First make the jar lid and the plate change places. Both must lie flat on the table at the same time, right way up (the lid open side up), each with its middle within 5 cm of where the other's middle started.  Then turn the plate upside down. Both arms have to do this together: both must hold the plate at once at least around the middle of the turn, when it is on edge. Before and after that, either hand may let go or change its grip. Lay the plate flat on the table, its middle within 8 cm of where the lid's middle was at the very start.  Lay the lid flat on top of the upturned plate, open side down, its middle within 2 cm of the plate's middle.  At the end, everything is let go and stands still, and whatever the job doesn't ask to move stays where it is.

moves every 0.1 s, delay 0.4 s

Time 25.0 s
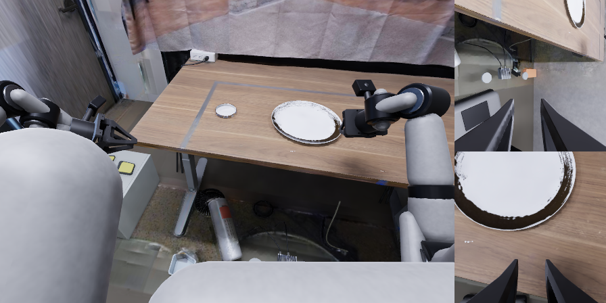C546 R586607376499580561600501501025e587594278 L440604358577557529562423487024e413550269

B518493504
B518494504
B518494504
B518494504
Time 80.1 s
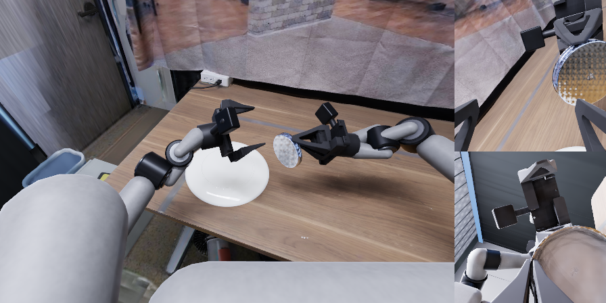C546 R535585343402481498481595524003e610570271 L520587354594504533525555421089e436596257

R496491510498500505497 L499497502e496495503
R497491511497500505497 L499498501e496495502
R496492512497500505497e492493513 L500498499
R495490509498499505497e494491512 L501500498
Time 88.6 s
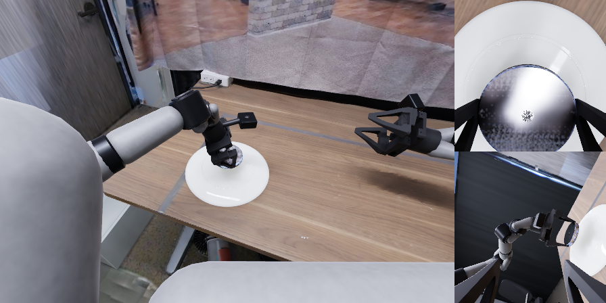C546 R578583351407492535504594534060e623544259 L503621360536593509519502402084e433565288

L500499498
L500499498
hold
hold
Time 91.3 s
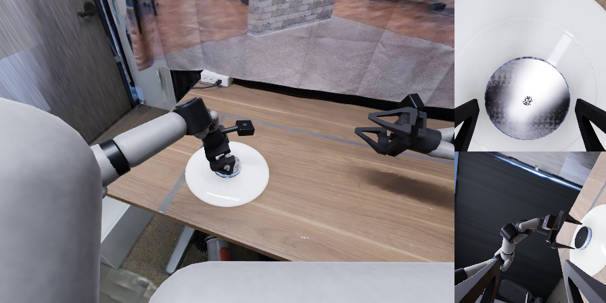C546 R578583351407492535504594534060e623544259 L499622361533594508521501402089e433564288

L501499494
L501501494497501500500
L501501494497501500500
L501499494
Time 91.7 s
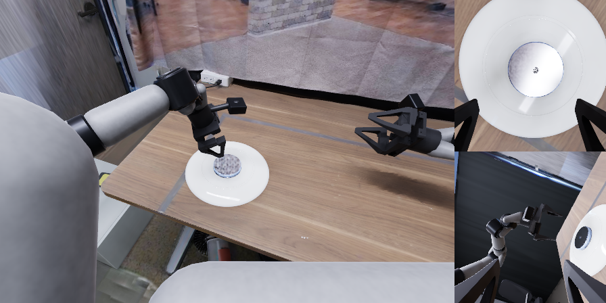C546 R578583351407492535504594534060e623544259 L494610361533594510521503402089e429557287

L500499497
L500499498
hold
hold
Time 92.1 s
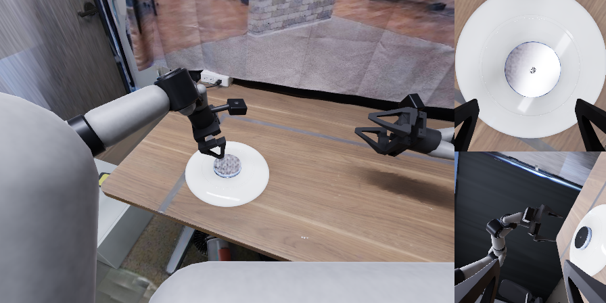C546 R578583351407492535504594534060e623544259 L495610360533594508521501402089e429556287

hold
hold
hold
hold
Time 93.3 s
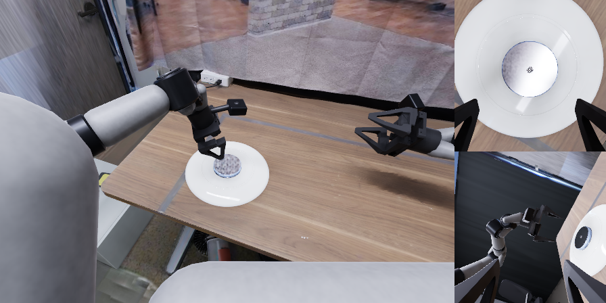C546 R578583351407492535504594534060e623544259 L495610360533594507521500402089e429556287

hold
hold
hold
hold
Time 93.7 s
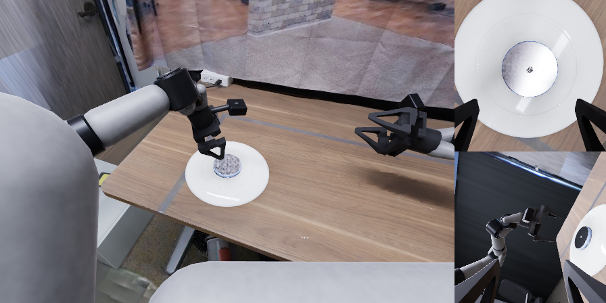C546 R578582351407492535504594534060e623544259 L495610360533594507521500402089e429556287

done
